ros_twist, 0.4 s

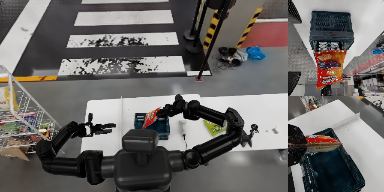R 421 -152 350, 22 51 -83, -46 -70 -55, 2. L 369 195 278, 17 -90 -41, -2 -42 91, 93. Camera -190 -1 1524, 56 -4 -83, -8 -100 -1

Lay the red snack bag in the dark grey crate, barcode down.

right_twist: {linear: {x: 0.009, y: 0.013, z: -0.141}, angular: {x: 0.04, y: -0.07, z: 0.08}}
right_gripper: {position: 0.000}
left_twist: {linear: {x: 0.000, y: 0.000, z: 0.000}, angular: {x: 0.00, y: 0.00, z: 0.00}}
left_gripper: {position: 0.094}
